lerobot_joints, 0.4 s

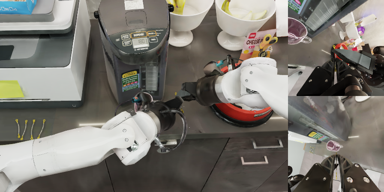R joints 35 -33 -42 -102 156 32 -15, 501 -118 156, 39 57 -72, 13 -81 -58, 0. L joints 15 -57 -6 -114 -145 -24 43, 467 -113 158, 63 -60 -49, 9 -57 81, 2. Camera 17 12 869, 57 -3 -82, -6 -100 0
{"right_j1.pos": 34.7, "right_j2.pos": -33.4, "right_j3.pos": -42.3, "right_j4.pos": -102.0, "right_j5.pos": 155.5, "right_j6.pos": 31.8, "right_j7.pos": -14.6, "right_grip.pos": 0, "left_j1.pos": 15.3, "left_j2.pos": -57.2, "left_j3.pos": -6.0, "left_j4.pos": -114.3, "left_j5.pos": -144.8, "left_j6.pos": -23.7, "left_j7.pos": 42.8, "left_grip.pos": 2}

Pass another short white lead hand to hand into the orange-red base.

{"right_j1.pos": 34.7, "right_j2.pos": -33.4, "right_j3.pos": -42.4, "right_j4.pos": -102.2, "right_j5.pos": 155.4, "right_j6.pos": 31.7, "right_j7.pos": -14.6, "right_grip.pos": 0, "left_j1.pos": 15.6, "left_j2.pos": -56.8, "left_j3.pos": -6.3, "left_j4.pos": -114.7, "left_j5.pos": -145.0, "left_j6.pos": -23.7, "left_j7.pos": 42.4, "left_grip.pos": 15}
